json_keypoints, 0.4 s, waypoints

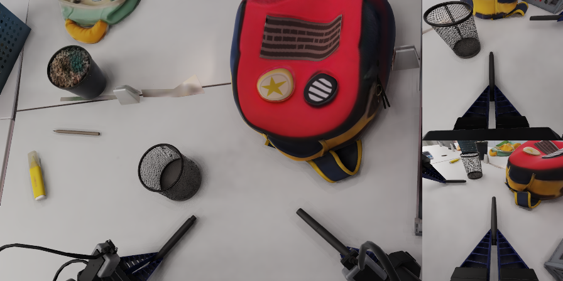R 246 -135 33, 60 62 -51, 73 -69 1, 13. L 241 215 16, 55 -52 -65, -68 -73 0, 12. Camera 152 -225 879, 32 35 -88, 4 -93 -35
{"right": {"points": [174.9, -209.5, 93.3, 234.5, -123.3, 32.5, 258.2, -145.7, 32.7]}, "left": {"points": [175.1, 277.7, 93.9, 230.3, 203.6, 15.7, 252.5, 227.3, 15.7]}}

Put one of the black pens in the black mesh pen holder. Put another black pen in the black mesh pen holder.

{"right": {"points": [212.7, -148.6, 162.8, 276.6, -66.1, 102.6, 291.2, -79.8, 102.6]}, "left": {"points": [185.4, 258.9, 132.9, 245.3, 188.6, 55.7, 259.0, 203.1, 55.7]}}
